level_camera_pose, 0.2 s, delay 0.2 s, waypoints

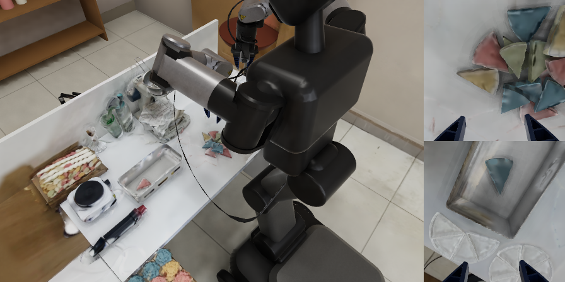R 149 846 1156, 0 100 0, -100 0 8, 39. L 3 879 840, -3 100 2, 76 3 -65, 44. Camera 1011, 0 77 63, 100 0 0
R537712539500600500400500508039 L501720460497600502576503435044

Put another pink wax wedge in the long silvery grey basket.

R537712539500600500400500507038 L507726457500600500568500427044
